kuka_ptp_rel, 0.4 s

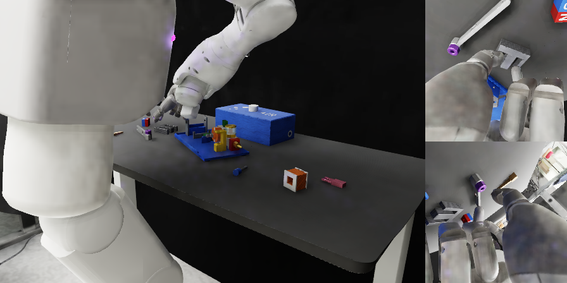R joints 83 -14 -35 87 -72 -22 -10, 315 152 76, -32 51 -80, -89 -45 6, 27, tips -42 -81 195, -38 -114 195, -19 -80 97, 0 -82 92, 20 -87 81. L joints 111 -56 -67 99 -100 -21 -10, 390 265 66, 2 -8 -100, 96 -26 4, 22, tips -42 85 194, -40 115 195, -17 78 100, 1 80 93, 21 82 84. Camera -416 -699 347, 73 62 -30, 65 -76 0

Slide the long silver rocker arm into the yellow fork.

R: PTP_REL {A1 19.91, A2 -2.00, A3 -15.83, A4 9.19, A5 20.82, A6 3.04, A7 1.47}
R: GRIP(28.9)
L: GRIP(21.1)
